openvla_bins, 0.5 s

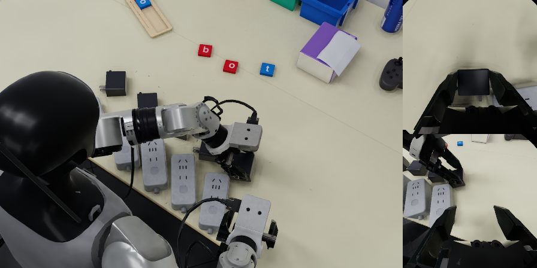R 98 161 957, 25 -35 90, 95 27 -16, 71. L 96 64 1050, 62 54 57, -26 82 -50, 56. Camera 966, 0 -52 -85

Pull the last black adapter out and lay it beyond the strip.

128 128 128 128 128 128 218 134 132 131 128 128 128 217
